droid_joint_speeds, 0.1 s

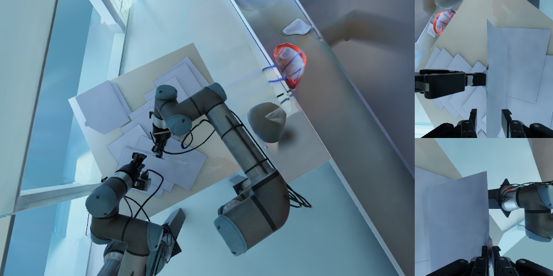R joints 94 -83 93 -68 -57 -48, 388 22 292, -48 51 -71, -48 53 70, 8. L joints 46 -115 118 -118 -91 -88, 390 86 345, 29 -30 -91, -63 65 -42, 37. Camera 244 -137 1286, 11 -6 -99, -49 -87 0

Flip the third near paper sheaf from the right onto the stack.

[0.00, 0.00, 0.00, 0.00, 0.00, 0.00, 1.00, 0.00, 0.00, 0.00, 0.00, 0.00, 0.00, 0.58]
